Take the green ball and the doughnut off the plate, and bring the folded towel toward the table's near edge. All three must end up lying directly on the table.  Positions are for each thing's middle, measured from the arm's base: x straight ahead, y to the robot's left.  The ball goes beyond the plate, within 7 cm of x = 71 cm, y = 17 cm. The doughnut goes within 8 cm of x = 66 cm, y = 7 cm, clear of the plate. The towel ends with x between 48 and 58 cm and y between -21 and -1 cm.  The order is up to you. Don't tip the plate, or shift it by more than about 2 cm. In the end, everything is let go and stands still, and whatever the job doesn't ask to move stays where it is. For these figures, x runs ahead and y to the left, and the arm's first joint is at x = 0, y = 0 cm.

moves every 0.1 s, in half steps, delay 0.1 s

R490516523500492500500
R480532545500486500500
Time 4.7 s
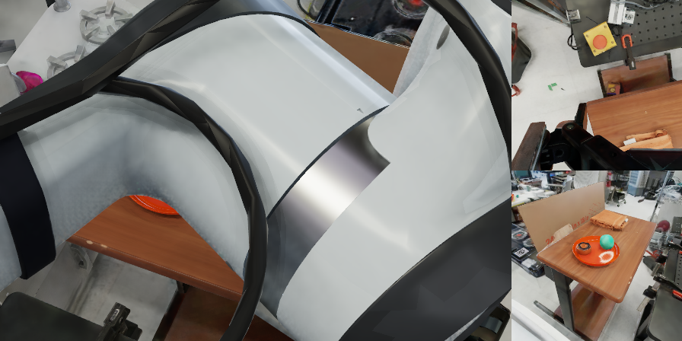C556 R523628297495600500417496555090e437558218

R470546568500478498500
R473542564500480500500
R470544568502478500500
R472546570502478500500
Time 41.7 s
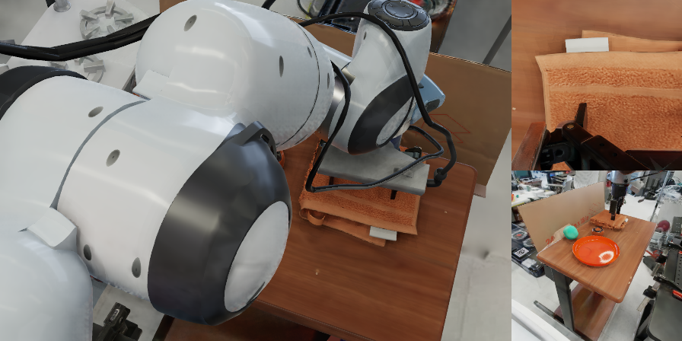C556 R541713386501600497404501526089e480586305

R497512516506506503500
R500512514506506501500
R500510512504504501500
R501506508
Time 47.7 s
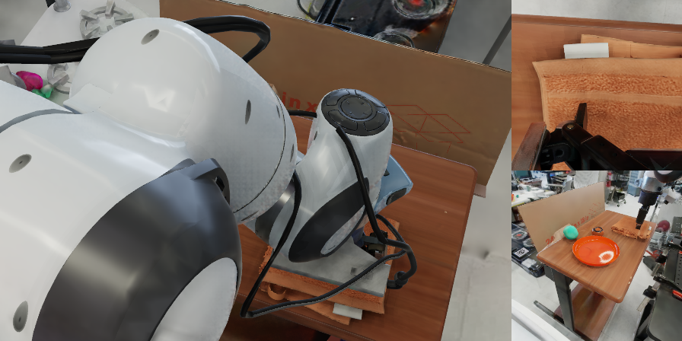C556 R526713355500600500404500528089e472566286

R498364500
R493336495
R490372490
R488422488
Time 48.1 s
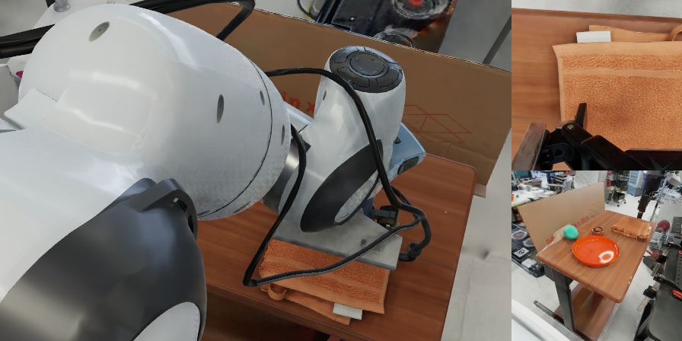C556 R527695356501600501404501529089e469562281

R488472486
R489502484
R489512484
R490510486
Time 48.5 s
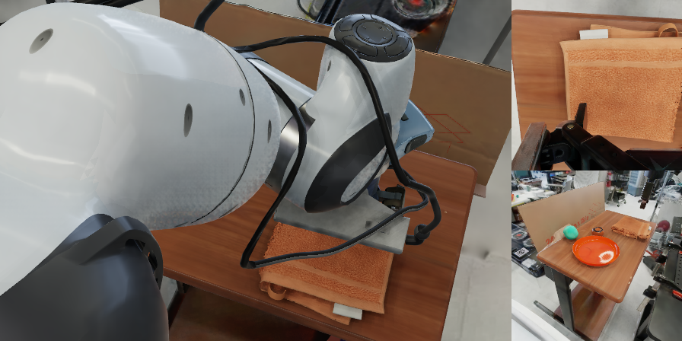C556 R526691355500600501404500529089e467559276

R493506493
R496502497
hold
hold
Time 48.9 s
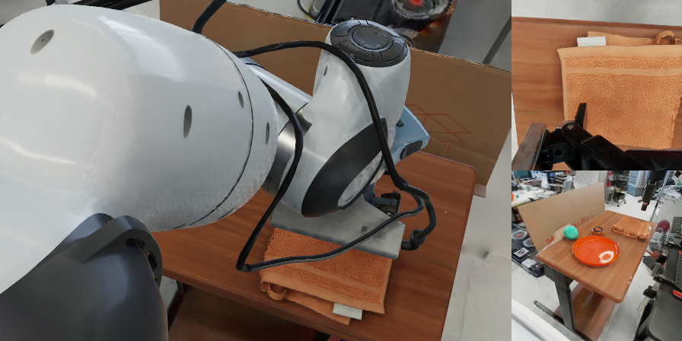C556 R525691354500600500404500529089e466559276

hold
hold
hold
hold
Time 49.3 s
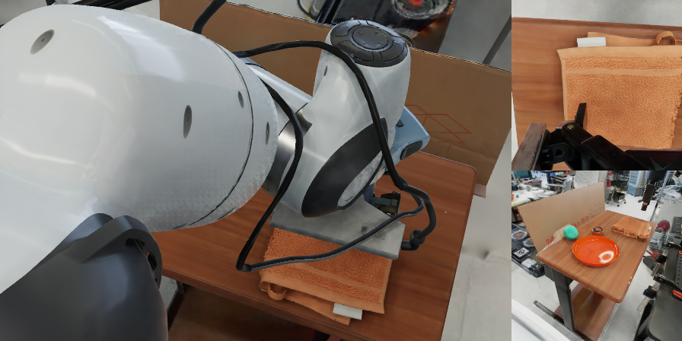C556 R525691354500600500404500529089e466559276

hold
hold
hold
hold
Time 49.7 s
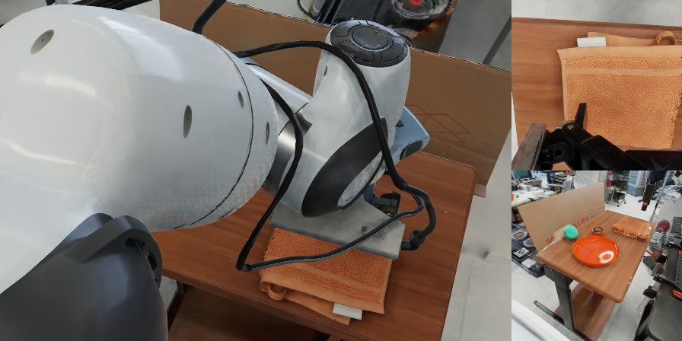C556 R525691354500600500404500529089e466559276

hold
hold
hold
hold
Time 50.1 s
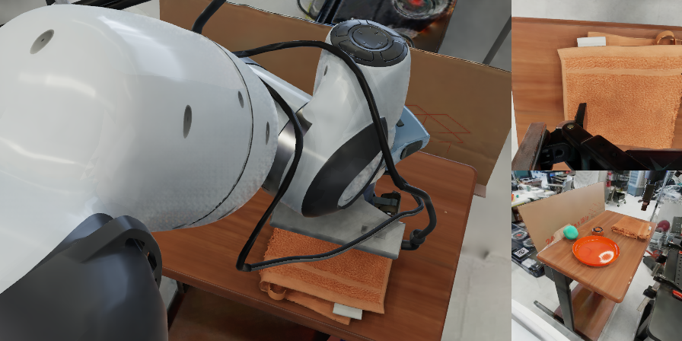C556 R525691354500600500404500529089e466559276

done
